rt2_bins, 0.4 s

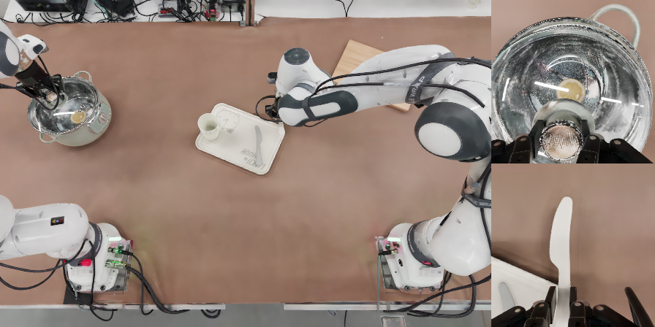R 459 -113 51, -2 2 -100, 3 -100 -2, 17. L 476 685 182, -4 2 -100, 27 -96 -3, 42. Camera -87 11 1048, 35 1 -94, 0 -100 -1

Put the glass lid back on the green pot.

0 105 165 128 129 127 131 254 128 128 128 128 127 129 253
